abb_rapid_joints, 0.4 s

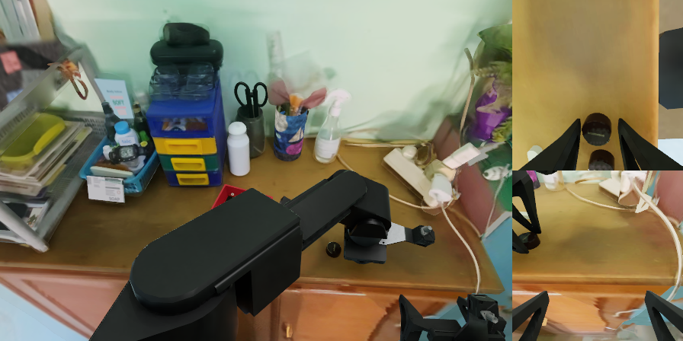R joints 3 5 -2 -113 -6 -1 43, 437 -240 14, 92 -2 -39, -2 -100 0, 99. L joints 76 10 -89 37 55 -49 -57, 534 -136 18, 11 -19 -97, -97 17 -14, 38. Camera 240 63 550, 69 2 -72, 2 -100 -1
T_ROB_R: MoveAbsJ [2.8,5.5,-2.5,-112.7,-5.8,-1.0,42.9], vmax, fine, tool0;
T_ROB_R: g_MoveTo 99.1;
T_ROB_L: MoveAbsJ [76.0,10.0,-88.5,36.6,55.0,-49.4,-56.5], vmax, fine, tool0;
T_ROB_L: g_MoveTo 37.8;

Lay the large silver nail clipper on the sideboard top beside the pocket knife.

T_ROB_L: MoveAbsJ [80.4,3.9,-86.4,42.6,59.2,-52.8,-62.1], vmax, fine, tool0;
T_ROB_L: g_MoveTo 38.1;
